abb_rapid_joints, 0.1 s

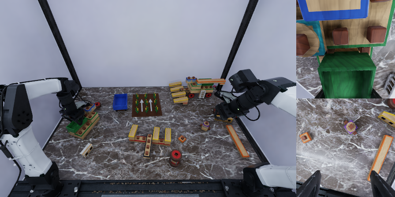R joints 19 64 65 -66 1 1, 241 -328 201, 39 11 -91, 27 -96 0, 63. L joints -1 102 76 -68 -1 23, 303 403 86, -6 1 -100, -37 -93 2, 51. Camera -179 3 660, 76 1 -65, 0 -100 -1
T_ROB_R: MoveAbsJ [19.0,64.3,64.8,-66.4,0.6,0.5], vmax, fine, tool0;
T_ROB_R: g_MoveTo 63.1;
T_ROB_L: MoveAbsJ [-1.1,101.6,76.1,-68.2,-0.9,22.6], vmax, fine, tool0;
T_ROB_L: g_MoveTo 51.4;

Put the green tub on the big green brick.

T_ROB_R: g_MoveTo 63.8;
T_ROB_L: MoveAbsJ [-1.1,101.8,76.8,-67.2,-0.9,22.0], vmax, fine, tool0;
T_ROB_L: g_MoveTo 10.7;
